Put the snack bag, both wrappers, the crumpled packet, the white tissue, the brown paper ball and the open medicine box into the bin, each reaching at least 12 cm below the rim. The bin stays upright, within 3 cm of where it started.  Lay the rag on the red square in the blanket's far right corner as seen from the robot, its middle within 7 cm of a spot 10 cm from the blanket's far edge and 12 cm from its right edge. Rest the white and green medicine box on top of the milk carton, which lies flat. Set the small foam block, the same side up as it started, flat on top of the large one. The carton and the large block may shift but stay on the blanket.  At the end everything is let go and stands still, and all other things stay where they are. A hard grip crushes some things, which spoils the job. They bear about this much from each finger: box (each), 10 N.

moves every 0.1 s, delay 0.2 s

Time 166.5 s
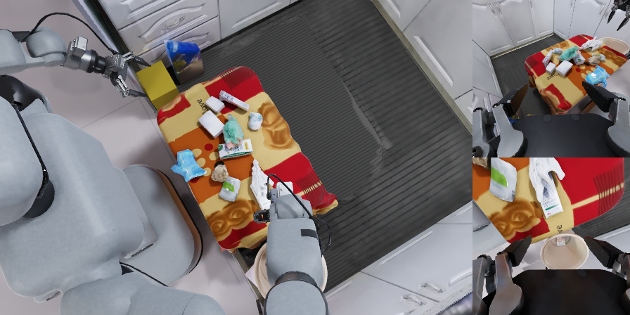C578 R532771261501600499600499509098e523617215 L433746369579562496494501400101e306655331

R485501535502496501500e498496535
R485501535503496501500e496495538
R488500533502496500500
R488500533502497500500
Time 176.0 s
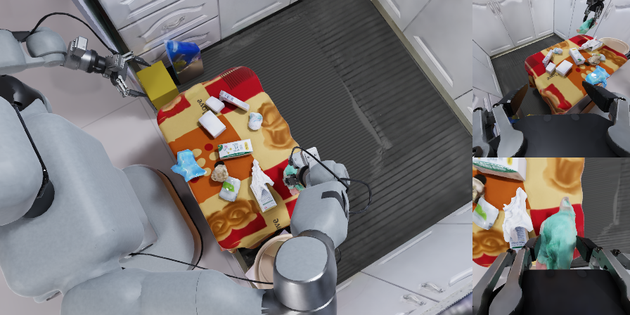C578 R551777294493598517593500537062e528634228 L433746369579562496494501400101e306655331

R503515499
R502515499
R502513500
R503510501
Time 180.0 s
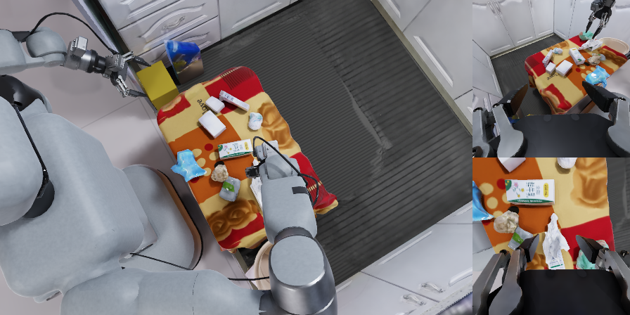C578 R522775300495598518598501521073e527629229 L433746369579562496494501400101e306655331

R494501501e496492513
R494501501e495491515
R498501499
hold
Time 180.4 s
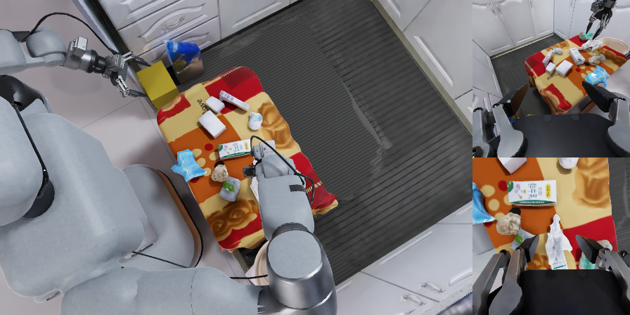C578 R520775300495598518598501520073e526628231 L433746369579562496494501400101e306655331

hold
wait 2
R499515499
R499530499
R499539497
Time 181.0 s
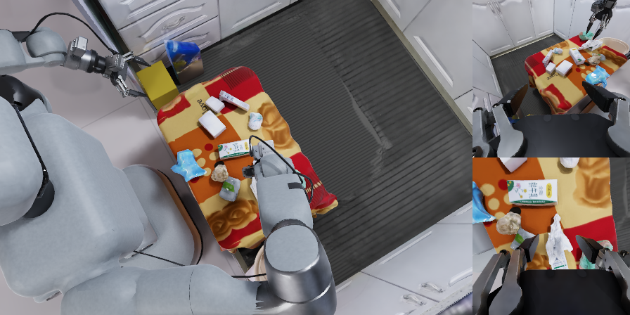C578 R520776300496598518598501520073e526628234 L433746369579562496494501400101e306655331

R501535498
R501530499500501500500
R501522500
R501516499
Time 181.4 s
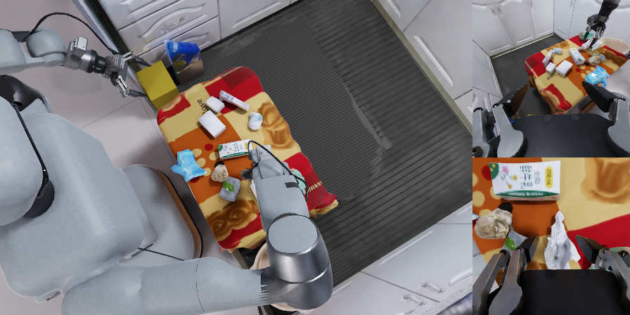C578 R519789300495598518598501520073e528637237 L433746369579562496494501400101e306655331

R502508500500500499492e502510497
R502503500500500499492e502506495
R500500501500501500484
R500500500500501500484
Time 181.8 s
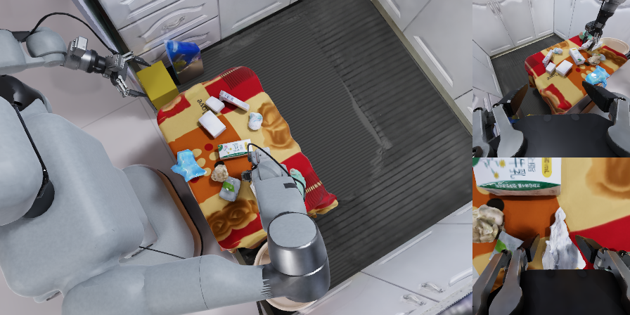C578 R520794300496598518598500520069e528642238 L433746369579562496494501400101e306655331

R500500500500500500484
R500500499500500500484
R500500500500500500484
R500500500500500500484
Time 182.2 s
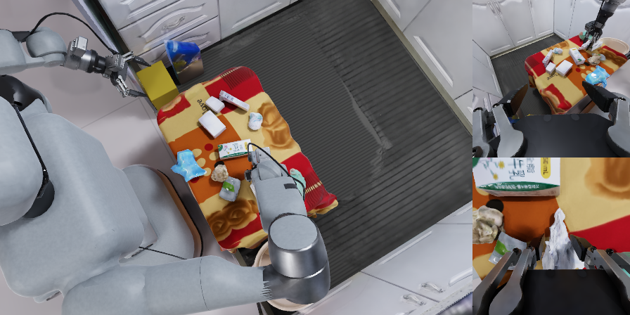C578 R520794300496598518598500519049e529642237 L433746369579562496494501400101e306655331

R500500500500500500484
R500500500500500500484
R500500500500500500492
R500500500500500500492
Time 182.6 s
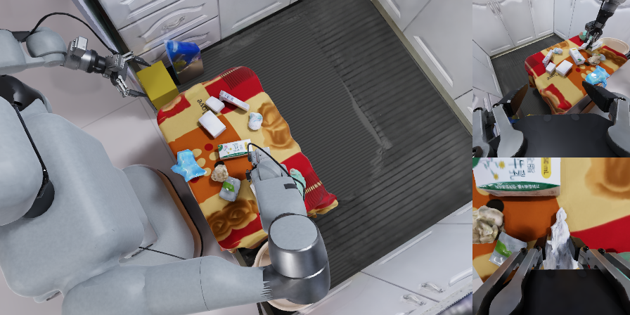C578 R520794300496598518598500519038e529642237 L433746369579562496494501400101e306655331

R500491500500500500492
R500482500
R501465501
R500454501
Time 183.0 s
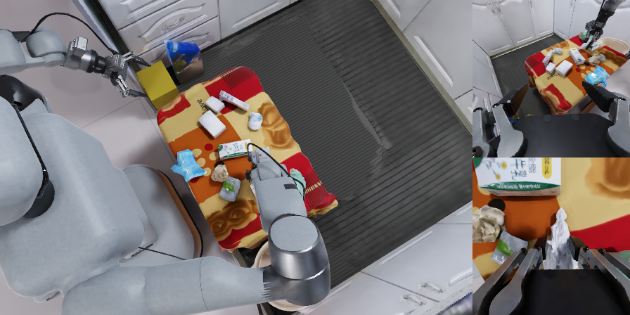C578 R520792300496598518598500519038e528640237 L433746369579562496494501400101e306655331

R501468502
R499488502
R498500499
hold
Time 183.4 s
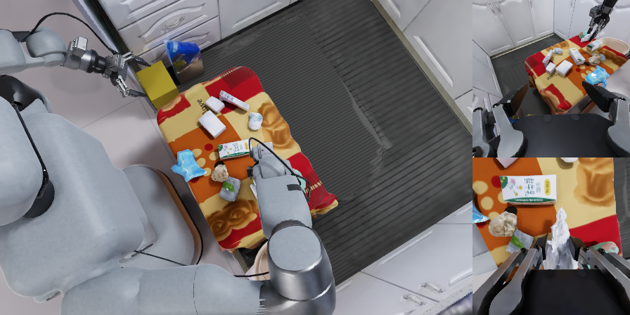C578 R520780300496598518598500519038e527631233 L433746369579562496494501400101e306655331

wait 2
R506483483496500499490
R513465466493500497490
R517468464494500496490
R512482465495500497490e489471492
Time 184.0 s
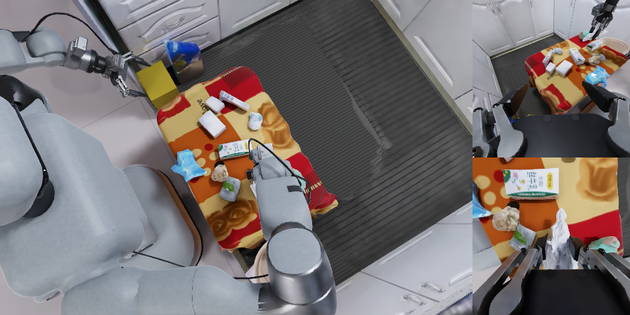C578 R521776295497599514598500519037e526628231 L433746369579562496494501400101e306655331

R508491464495500498490e489475498
R509496464495500497490
R509501463495500497490
R507504462494500498490
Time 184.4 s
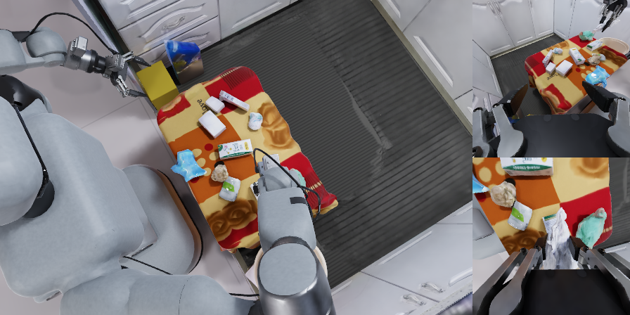C578 R526769281501600507598498519037e522616227 L433746369579562496494501400101e306655331

R508504463494500498490e495490503
R508505464495500498490e495490505
R508505462495500497490
R508505462495500497490
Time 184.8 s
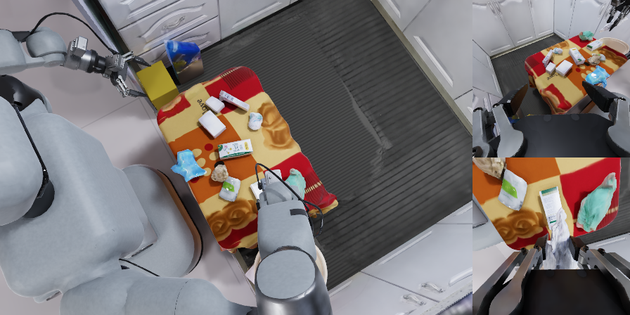C578 R529770267504600500598496519037e521613225 L433746369579562496494501400101e306655331

R507505463495500498490
R508505464495501498490e498497502
R508505464495501497490e498497503
R509505463495500497490
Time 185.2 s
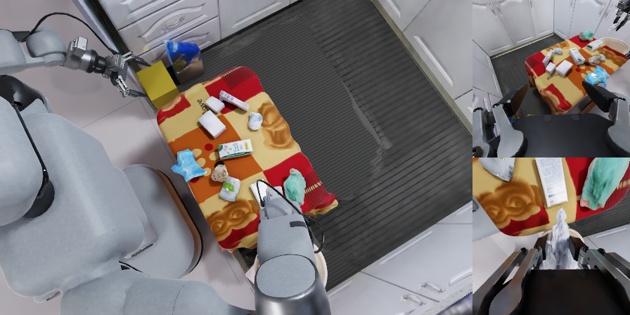C578 R533772252508599492598494520037e520612224 L433746369579562496494501400101e306655331

R508505463495500498490
R508505463495500498490
R508505463496500498490
R507506463497500498490
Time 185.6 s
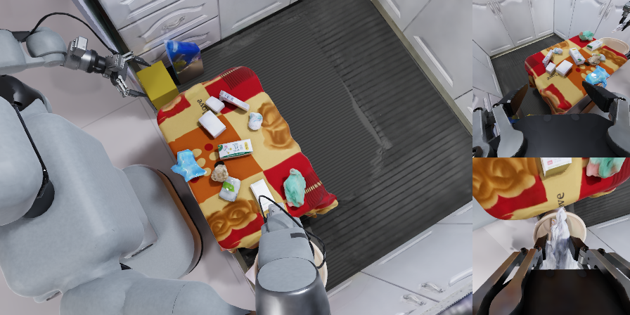C578 R536774237511598485598492520037e520612223 L433746369579562496494501400101e306655331

R507509463e504508475
R507512464e504512468
R507512465
R509520474
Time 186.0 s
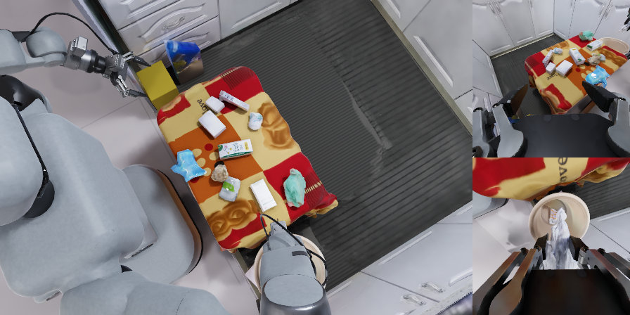C578 R539777223514597482597490521037e521614217 L433746369579562496494501400101e306655331

R509529481e510529481
R509533484e510535479
R509534487
R510535489
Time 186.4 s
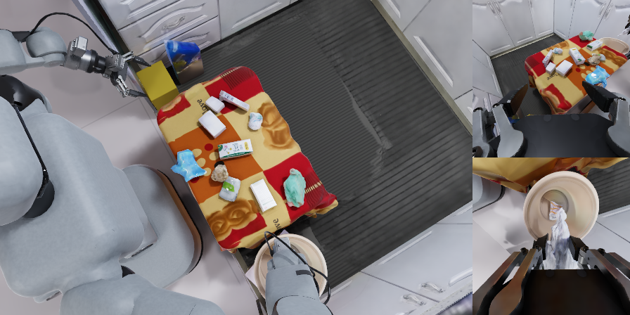C578 R542786213513597482597490521037e524622209 L433746369579562496494501400101e306655331

R510535489
R509535489e506536489
R510536489e504537487
R509536490
